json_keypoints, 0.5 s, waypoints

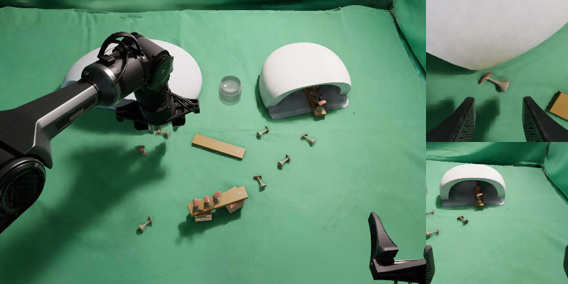R 175 -296 151, 96 3 -29, 5 -100 5, 100. L 404 82 52, 17 1 -99, 11 -99 0, 37. Camera -1 -13 681, 50 0 -86, -1 -100 0
{"right": {"points": [60.6, -299.9, 186.0, 172.3, -236.0, 148.4, 178.3, -355.6, 153.8]}, "left": {"points": [383.4, 80.0, 170.6, 407.1, 53.5, 52.5, 400.8, 110.1, 52.2]}}

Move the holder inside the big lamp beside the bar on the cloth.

{"right": {"points": [60.6, -300.0, 186.1, 172.4, -236.1, 148.5, 178.3, -355.6, 154.0]}, "left": {"points": [389.9, 84.8, 135.0, 412.7, 57.7, 16.8, 407.6, 115.0, 16.7]}}
